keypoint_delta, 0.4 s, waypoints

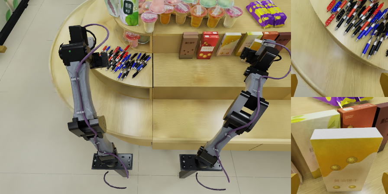R 573 671 660, 40 26 88, 91 1 -42, 93. L -251 593 530, -9 83 56, 99 0 15, 92. Camera 944, -2 86 51, 100 2 0

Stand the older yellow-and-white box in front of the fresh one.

R526504538496494504505493500 L500500500505499500496500499
